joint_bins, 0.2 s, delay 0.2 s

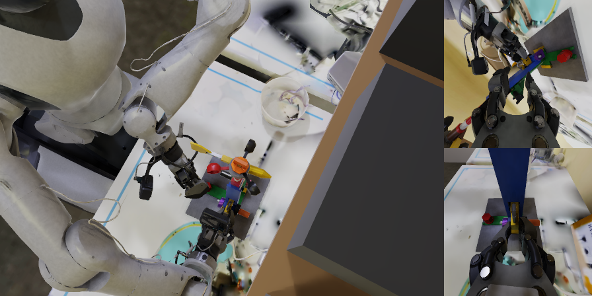R joints -4 -66 -60 -45 -37 -40 -63, 453 -114 92, -2 93 -37, 100 2 -1, 14. L joints -1 -90 29 -107 72 2 -75, 368 -101 176, 73 -29 -62, -42 52 -74, 30. Camera 508 -254 1199, -13 26 -96, 90 44 0

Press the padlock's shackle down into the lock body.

128 128 128 128 128 128 128 0 128 128 128 128 128 128 128 64
